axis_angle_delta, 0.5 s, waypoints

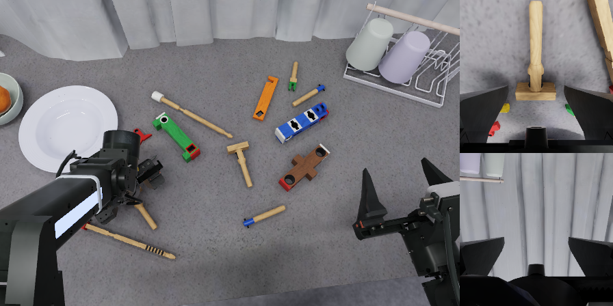R 246 -278 280, 99 -11 -9, 11 99 -1, 89. L 412 150 19, 20 9 -98, -37 93 1, 75. Camera 157 6 756, 36 -11 -92, -29 -96 1

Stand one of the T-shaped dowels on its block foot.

right position: 0.0 0.0 0.0
left position: 0.2 -0.1 -1.1; rotation: -0.02 -0.45 -0.89 0.7; gripper: 7.4
